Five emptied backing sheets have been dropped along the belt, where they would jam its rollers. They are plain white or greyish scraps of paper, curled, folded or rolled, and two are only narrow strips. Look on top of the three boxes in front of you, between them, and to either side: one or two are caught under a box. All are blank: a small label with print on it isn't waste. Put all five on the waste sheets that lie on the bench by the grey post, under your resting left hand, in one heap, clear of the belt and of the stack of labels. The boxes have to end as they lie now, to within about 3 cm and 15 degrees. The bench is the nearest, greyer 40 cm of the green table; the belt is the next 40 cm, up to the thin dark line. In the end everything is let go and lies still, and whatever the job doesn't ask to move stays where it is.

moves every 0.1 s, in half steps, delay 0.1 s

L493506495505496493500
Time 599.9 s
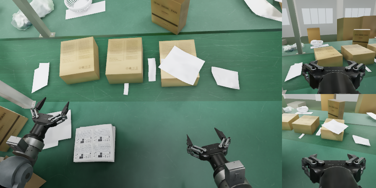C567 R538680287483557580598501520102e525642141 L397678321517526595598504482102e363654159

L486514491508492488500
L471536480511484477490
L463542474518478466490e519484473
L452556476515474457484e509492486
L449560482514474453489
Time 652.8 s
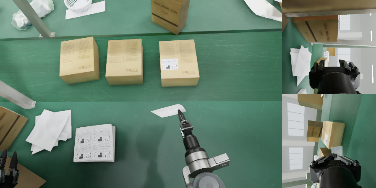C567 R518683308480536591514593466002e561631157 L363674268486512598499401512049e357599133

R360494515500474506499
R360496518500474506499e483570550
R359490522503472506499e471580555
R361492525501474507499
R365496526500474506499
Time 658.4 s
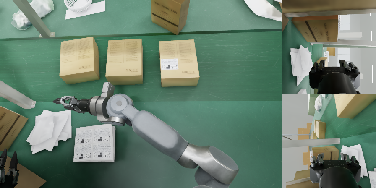C567 R398678315408535519534594492059e541660248 L363674268486512598499401512049e357599133

hold
hold
hold
hold
hold
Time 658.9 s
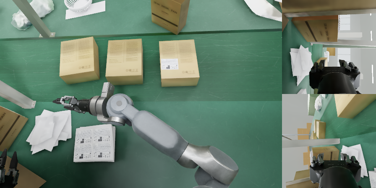C567 R398678315408535519534594492059e541660248 L363674268486512598499401512049e357599133

done
